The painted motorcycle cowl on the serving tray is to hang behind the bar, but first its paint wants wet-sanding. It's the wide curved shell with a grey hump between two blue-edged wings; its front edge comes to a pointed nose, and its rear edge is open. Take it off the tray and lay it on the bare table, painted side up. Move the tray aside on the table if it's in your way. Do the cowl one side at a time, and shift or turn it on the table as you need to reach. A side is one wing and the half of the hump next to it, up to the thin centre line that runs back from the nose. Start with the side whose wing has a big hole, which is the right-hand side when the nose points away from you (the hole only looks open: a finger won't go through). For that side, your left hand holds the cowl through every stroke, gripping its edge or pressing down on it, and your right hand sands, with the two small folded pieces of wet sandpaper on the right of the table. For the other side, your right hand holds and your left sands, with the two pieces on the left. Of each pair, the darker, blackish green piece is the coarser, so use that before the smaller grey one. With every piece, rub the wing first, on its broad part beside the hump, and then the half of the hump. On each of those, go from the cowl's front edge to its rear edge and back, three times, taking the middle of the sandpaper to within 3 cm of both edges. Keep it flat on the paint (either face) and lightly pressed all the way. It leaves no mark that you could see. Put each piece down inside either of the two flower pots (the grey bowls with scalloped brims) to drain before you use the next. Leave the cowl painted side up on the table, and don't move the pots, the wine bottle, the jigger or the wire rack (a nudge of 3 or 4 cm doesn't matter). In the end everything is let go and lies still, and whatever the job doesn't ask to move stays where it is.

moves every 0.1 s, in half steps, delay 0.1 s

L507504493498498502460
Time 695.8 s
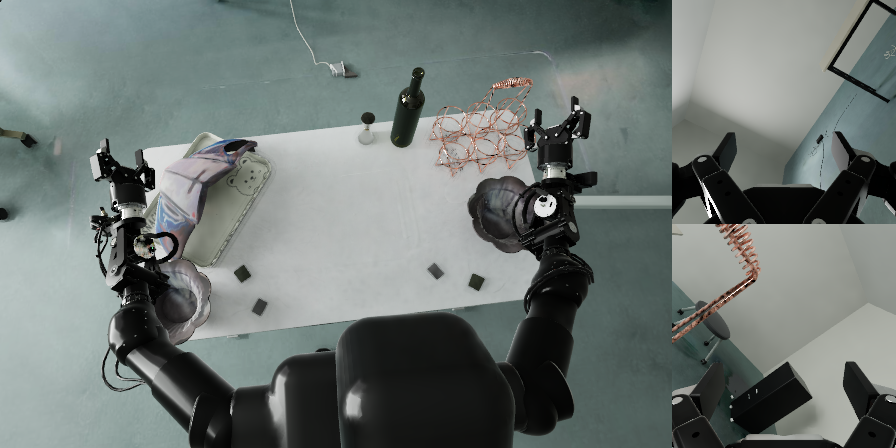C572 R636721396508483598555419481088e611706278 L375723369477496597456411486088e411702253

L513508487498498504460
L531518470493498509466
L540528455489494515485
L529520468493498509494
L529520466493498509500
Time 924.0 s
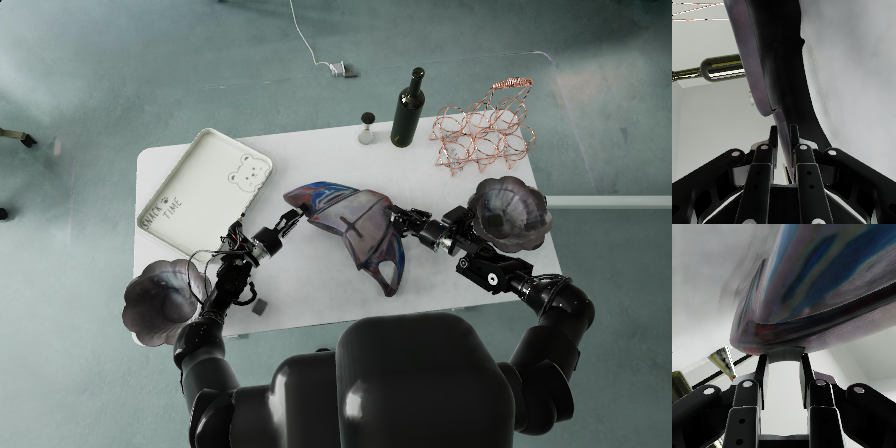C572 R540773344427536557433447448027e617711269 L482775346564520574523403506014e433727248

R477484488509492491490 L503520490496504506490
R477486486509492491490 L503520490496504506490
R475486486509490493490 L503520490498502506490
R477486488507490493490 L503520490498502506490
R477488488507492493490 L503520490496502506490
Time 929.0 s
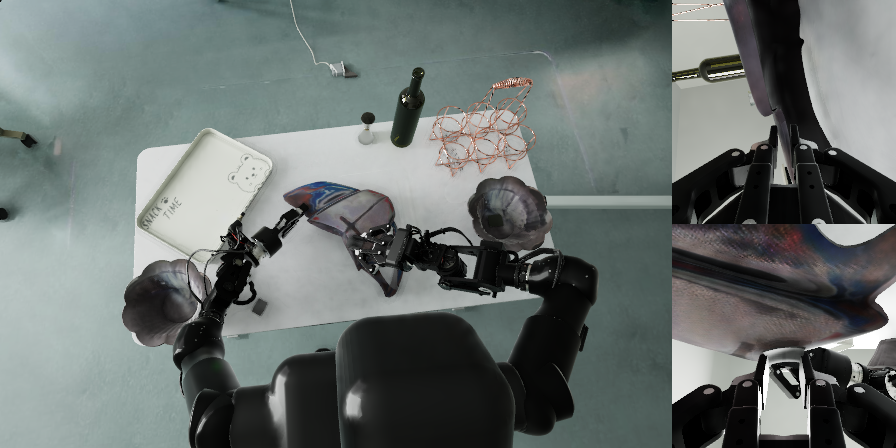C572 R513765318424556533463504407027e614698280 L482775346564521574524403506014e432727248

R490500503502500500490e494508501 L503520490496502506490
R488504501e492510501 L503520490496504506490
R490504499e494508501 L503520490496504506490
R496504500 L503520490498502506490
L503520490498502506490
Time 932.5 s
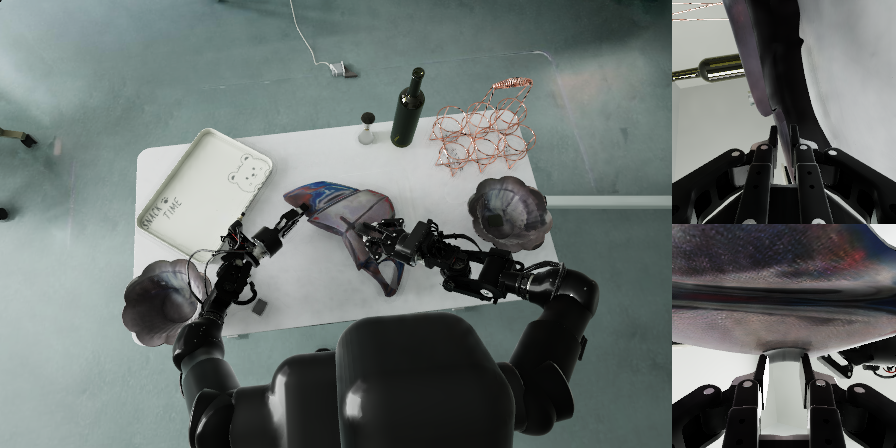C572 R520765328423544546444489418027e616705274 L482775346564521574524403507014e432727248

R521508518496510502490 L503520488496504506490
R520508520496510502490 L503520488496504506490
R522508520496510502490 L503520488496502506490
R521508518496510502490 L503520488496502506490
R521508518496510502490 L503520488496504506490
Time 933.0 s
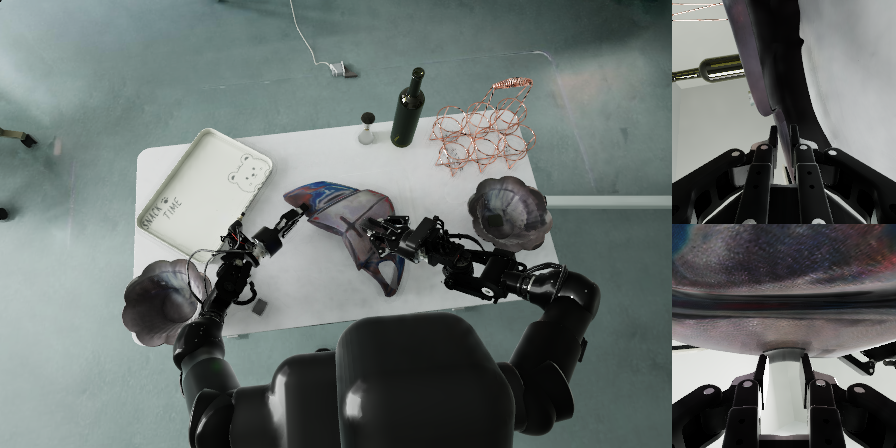C572 R523766332425544550439484422027e617705273 L482775346564521574524403506014e432727248

R521508518498510502490 L503520490496504504490
R521508518498510502490 L503520490496504504490
R521508518498510500490 L503520488498502506490
R521508516498510500490 L503520488497502508490
R521508516498510502490 L503520488496502506490
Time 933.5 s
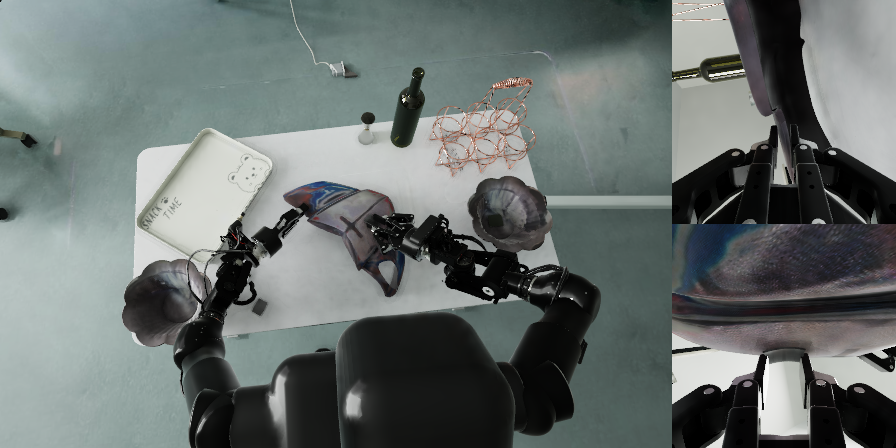C572 R526767335427543554435481427027e617706272 L482775346564520574524403506014e433727249

R521510518496510502490 L503520488496504506490
R521510518496510502490 L503520488496504506490
R519508516496510504490 L503520488496504506490
R519508514496510506490 L503520488496504506490
R517510513496508506490 L503520488496504506490
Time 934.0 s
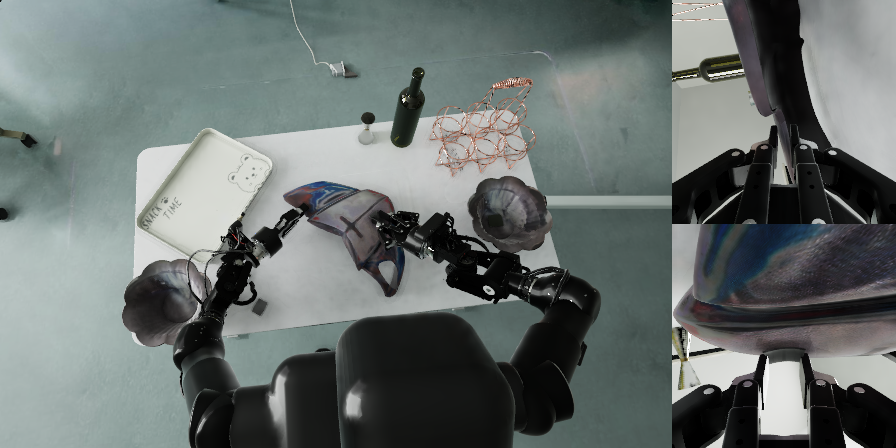C572 R530768338430543557430476432027e618707271 L482775346564521574524403506014e432727248

R517510513496508506490 L503520488496504506490
R517510513494510505490 L503520488496504506490
R517510511494510505490 L503520488496504506490
R517510511494510505490 L503520488496504506490
R519512514496510506490 L503520488496504506490
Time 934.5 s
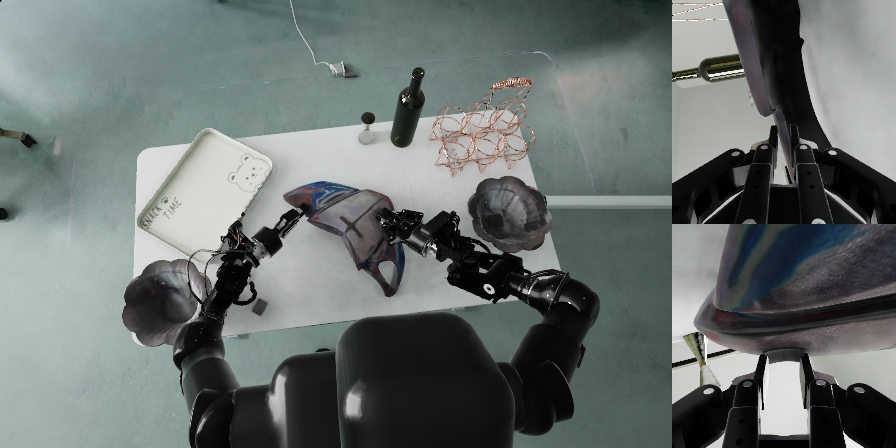C572 R533770341431541560427469438027e618709270 L482775346564521574524403506014e432727248

R519512512495508508490 L503520488496504506490
R519514512493508507490 L503520488496504506490
R519514512489510509490 L503520488496504506490
R517514511487510513490 L503520488496504506490
R517514509485506515490 L503520488496504506490
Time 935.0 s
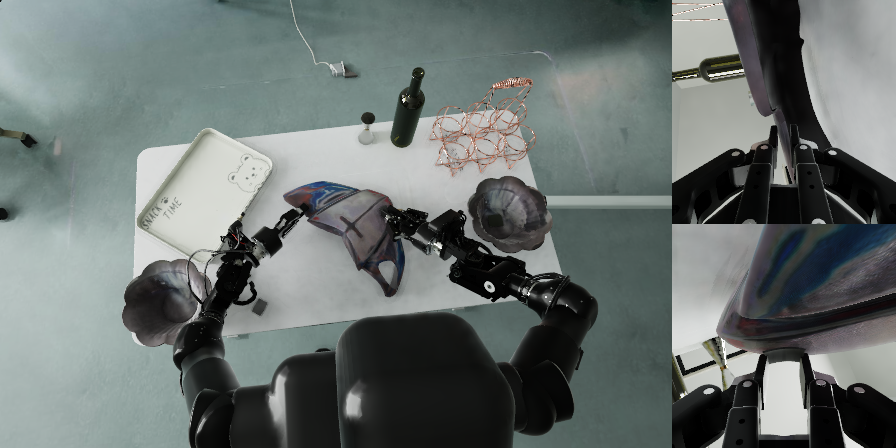C572 R537772344432539562427459446027e617710269 L482775346564521574524403506014e432727248

R517514511485506515490 L503520488496504506490
R517516509485506513490 L503520488496504506490
R513514507487504511490 L503520488496502506490
R512512505489504507490 L503520488496502506490
R510512505489504511490 L503520488496504504490
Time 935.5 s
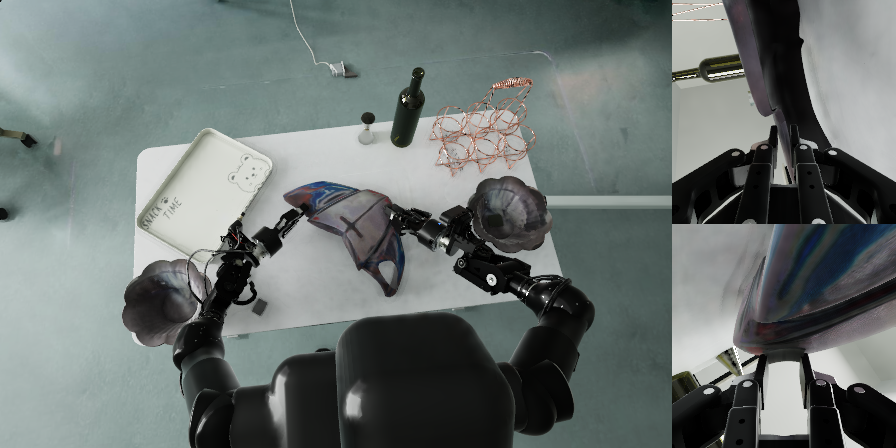C572 R541774346430538560431444454027e616712268 L482775346564521574524403506014e432727248

R508512505486502519490 L503520490496504504490
R511512507486502521490 L503520490496504506490
R506508504493500511490 L503520488498502506490
R500506502 L503520488498502506490
R496502502 L503520488496504506490
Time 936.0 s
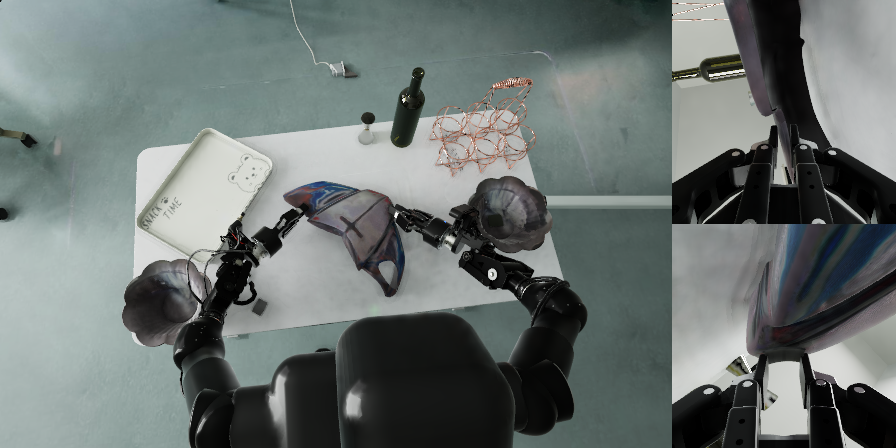C572 R543776347425534557438432461027e614715268 L482775346564521574524403506014e433727249

L503520490496504506490
R496500500 L503520490496504506490
R496500500 L503520488498502506490
R496500500 L503520488498502506490
L503520488496502506490
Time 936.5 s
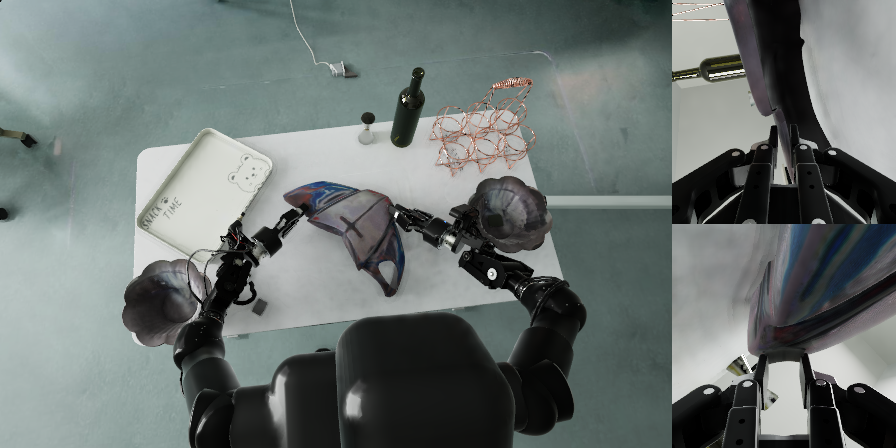C572 R543776347425534557438432461027e614715268 L482775346564521574524403506014e432727249

L503520488496504506490
L503520490496504506490
L503520490496504506490
L503520488498502506490
L503520488498502506490
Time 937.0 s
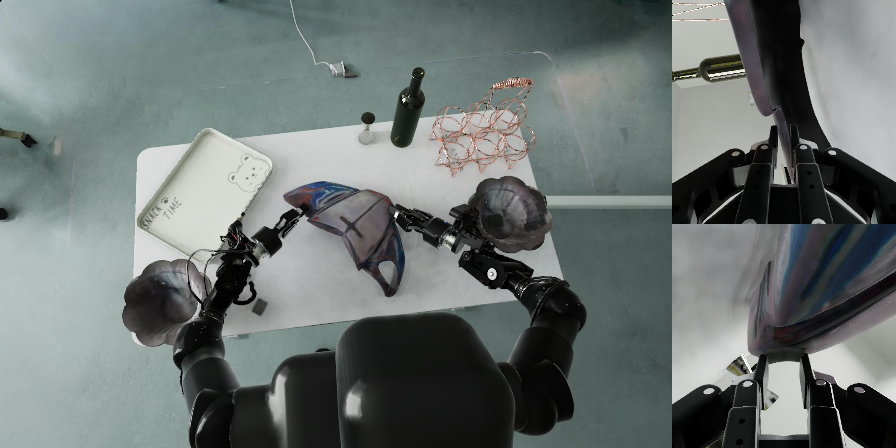C572 R543776347425534557438432461027e614715268 L482775346564521574524403507014e432727249

L503520488498502506490
L503520490496504506490
L503520490496504506490
R492494495502496502490 L503520488496504506490
R491490493501494506490 L503520488498502506490
